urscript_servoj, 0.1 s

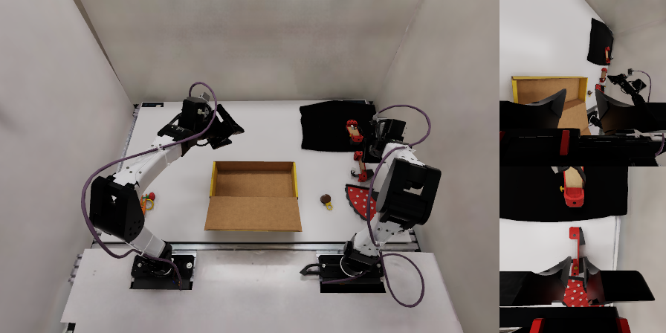R joints -20 97 60 -16 -9 -15, 388 -428 86, 63 -7 -78, -5 -100 4, 23. L joints -22 89 74 -22 13 -50, 381 78 231, 64 -50 -58, 7 -71 70, 66. Camera -209 2 946, 54 2 -84, 1 -100 -2
servoj([-0.3492, 1.6847, 1.0524, -0.2817, -0.1583, -0.2554]) # right
rq_move(188) # right
servoj([-0.3785, 1.5505, 1.2860, -0.3812, 0.2245, -0.8688]) # left
rq_move(61) # left

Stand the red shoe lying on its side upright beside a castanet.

servoj([-0.3497, 1.6937, 1.0529, -0.2807, -0.1572, -0.2565]) # right
rq_move(189) # right
servoj([-0.3784, 1.5513, 1.2873, -0.3824, 0.2245, -0.8688]) # left
rq_move(60) # left
